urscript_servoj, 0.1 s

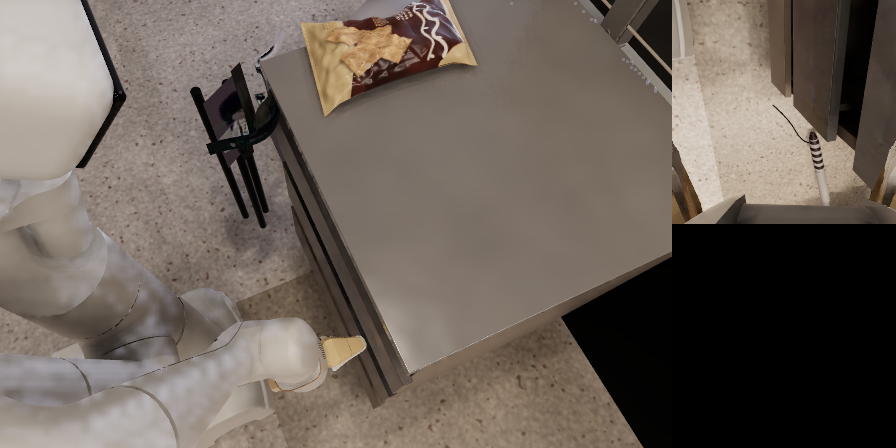R joints -1 -12 47 160 -22 22 -17, 257 -199 -231, 27 -1 -96, 96 -7 27, 163. Camera 227 -329 684, 18 36 -91, 89 -45 0
servoj([-0.0136, -0.2062, 0.8191, 2.7840, -0.3800, 0.3800, -0.2985])
rq_move(2)

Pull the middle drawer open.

servoj([0.0384, -0.1175, 0.9360, 2.8979, -0.7269, 0.3138, 0.2013])
rq_move(0)
